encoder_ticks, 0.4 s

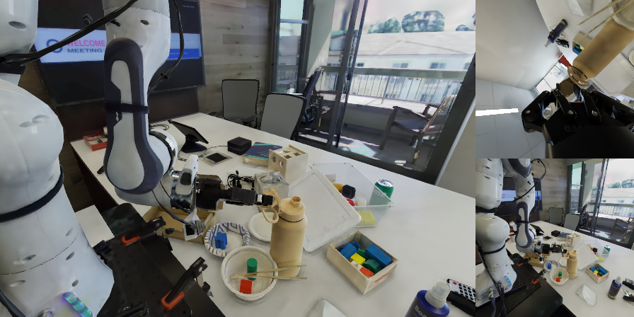R joints 17 22 -4 -165 -121 96 143, 391 -142 270, 67 -73 -15, 48 58 -66, 39. Camera 50 -394 593, 63 64 -44, 71 -71 -2
2240,2299,1999,171,669,3137,3680,39

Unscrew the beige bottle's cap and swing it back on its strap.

2243,2313,2004,173,681,3129,3700,0
